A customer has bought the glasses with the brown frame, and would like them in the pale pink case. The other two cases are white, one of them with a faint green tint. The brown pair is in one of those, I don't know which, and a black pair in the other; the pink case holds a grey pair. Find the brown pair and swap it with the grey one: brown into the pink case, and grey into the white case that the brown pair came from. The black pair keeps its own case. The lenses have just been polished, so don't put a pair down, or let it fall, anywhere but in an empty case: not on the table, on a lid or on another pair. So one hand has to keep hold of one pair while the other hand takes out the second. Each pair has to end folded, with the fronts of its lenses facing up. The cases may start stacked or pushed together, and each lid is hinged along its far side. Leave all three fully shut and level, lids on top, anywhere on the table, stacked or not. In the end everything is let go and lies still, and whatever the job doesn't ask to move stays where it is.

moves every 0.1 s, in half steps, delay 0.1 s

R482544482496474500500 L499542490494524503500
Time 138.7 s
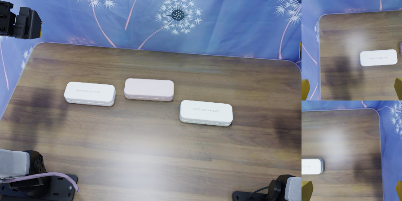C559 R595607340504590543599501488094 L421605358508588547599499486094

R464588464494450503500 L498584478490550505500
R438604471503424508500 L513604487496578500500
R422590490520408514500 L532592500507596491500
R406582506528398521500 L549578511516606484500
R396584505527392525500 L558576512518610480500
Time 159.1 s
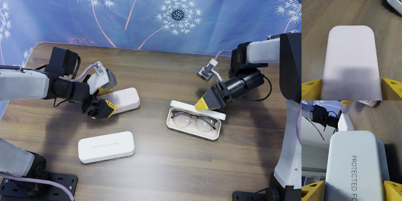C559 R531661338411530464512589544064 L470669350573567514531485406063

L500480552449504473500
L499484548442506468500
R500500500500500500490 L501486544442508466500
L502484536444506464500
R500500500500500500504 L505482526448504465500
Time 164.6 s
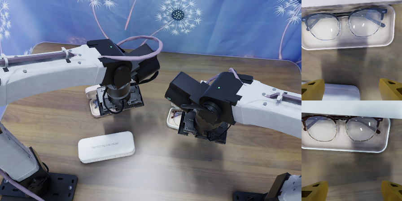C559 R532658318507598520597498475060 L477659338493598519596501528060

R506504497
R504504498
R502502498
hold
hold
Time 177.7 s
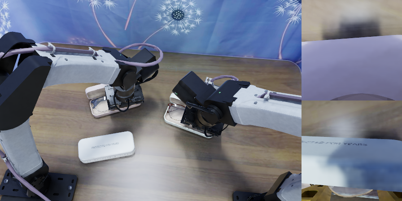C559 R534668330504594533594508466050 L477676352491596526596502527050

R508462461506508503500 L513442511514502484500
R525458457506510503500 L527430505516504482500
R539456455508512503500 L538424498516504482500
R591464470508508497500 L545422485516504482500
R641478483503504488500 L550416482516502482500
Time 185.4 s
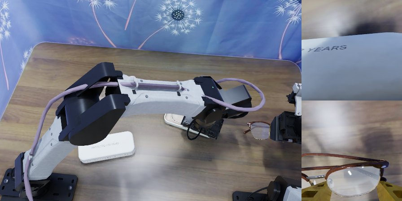C559 R586652312504598519598499482050 L536676331511596526591501458050

L494504497
L494504497
L494504499
L494504499
L496504498
L498502498
hold
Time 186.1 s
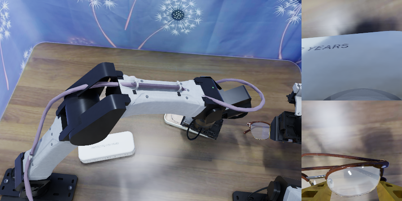C559 R586652312504598519598499482050 L536676330510596526591502458050

hold
hold
hold
L500492500500500498514
L502484500502500496505
L506476499501500492500
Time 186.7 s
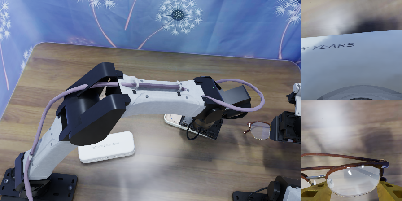C559 R586652312504598519598499482050 L535676331509596526591503459057

L512468499501500490495
L512458499501500488500
L512448499502500486500
L514440498502500484500
L516430500502500482500
L517424494504502479500
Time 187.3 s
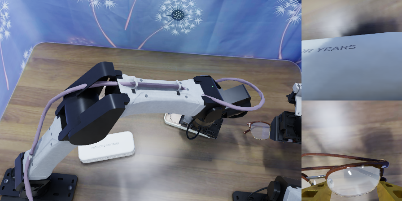C559 R586652312504598519598499482050 L535674331510596527591502459055

L521422488504502479500
L512426481502502484500
L503434474501502488500
L495434470501500490505
L489430471501500488505
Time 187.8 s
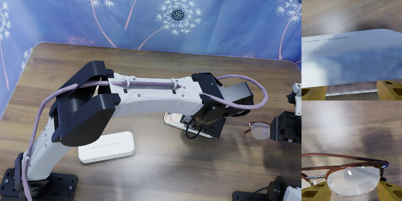C559 R586652312504598519598499482050 L535668329513595527590500457056

L476428468501498488500
L464428468499498492500
L453432471499498492500
L445436476501496492500
L401450499500488496500
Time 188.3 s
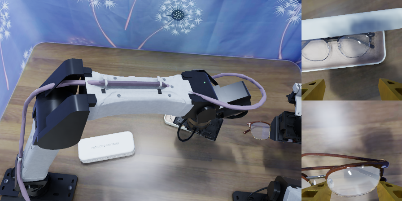C559 R586652312504598519598499482050 L528660324514595527590499457059

L363462519498482498500
R441498509500492504500 L345468533498476496500
R383496519501482508500 L346470543497474492500
R351496520499484506500 L355472538497478490500
R358496522496494500500 L359478532497480492500
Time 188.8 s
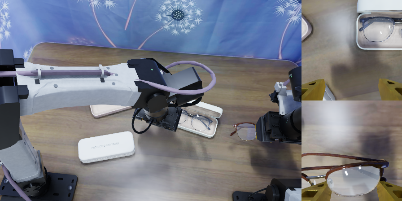C559 R574653313499598520600501496050 L500656329507596527595502470059

R364492529500502496500 L356484530497484494500
R365486539506504495500 L354486528495486494500
R362484543510502497500 L352488526496486496500
R356484546510498497500 L352490522496488496500
R352488548510494497500 L351494520494490499500
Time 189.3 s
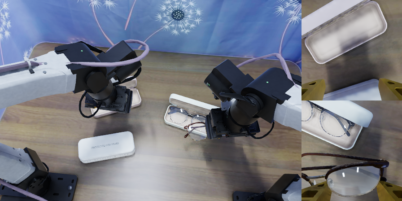C559 R543654317499599515600499509050 L468653337503596527599501488059

R350492549510492499500 L351496518494492501500
R347498551510488501500 L353498516492494501500
R347502551508486501500 L357498514492498501500
R343504553508484501500 L416500501494506497500
R341508554508482503500 L475500491495516492500
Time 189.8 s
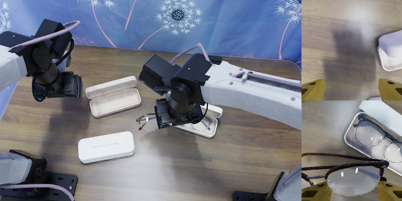C559 R512655326498598517598499520050 L435652344495597522600504506059

R339510552510480503500 L511500487499518490500
R340512550508478503500 L511498489501512490500
R400510541506484497500 L507498491501506492500
R459510533503492494500 L505498491501504494500
R492504523501496494500 L505498491501502494500
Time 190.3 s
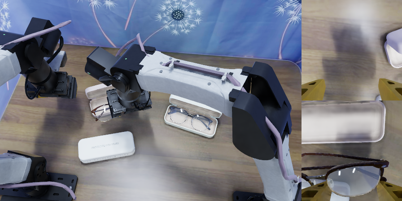C559 R483659336493598519596501529050 L433653344497598520600503499059

R493500525504496496500 L505498493501502494500
R494502519504496496500 L505498493
R498506514501496494500 L504500496
R501506512501496494500
R499504512
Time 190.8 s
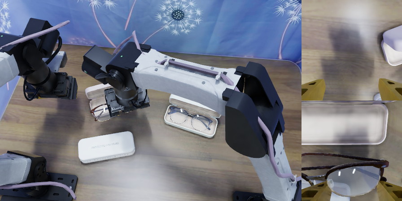C559 R482659337494598519595500531050 L434652343500598521600500498059

R499504512
R499504512
R501504510
R503502508
R501500506
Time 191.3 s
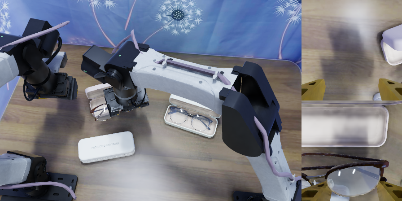C559 R482659338495598519595499532050 L434652343500598520600500498059

hold
hold
hold
hold
R508504495504510504500
R515508490511520507500
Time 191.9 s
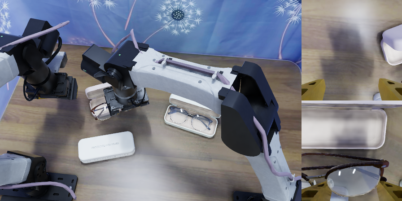C559 R482660339495598520595498532050 L434652343500598520600500498059

R505512526517522510500
R491498563522520514500
R483496564517514512500
R496516551509510505500
R501540526502506500500
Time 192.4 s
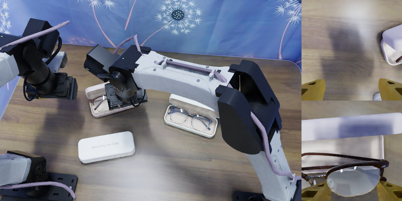C559 R481663348492595530597500523050 L434652343500598520600500498059

R501552510498502498500
R494536503500500500500
R492526501500500502500
R498520498
R502516496
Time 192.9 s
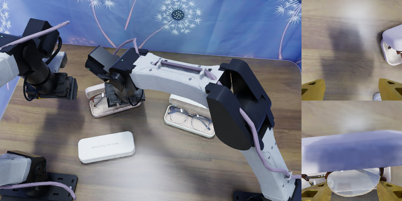C559 R479668350491594532598502522050 L434652343500598520600500498059

R505516493
R505516493
R505516493
R505516491
R505514493
R503510494
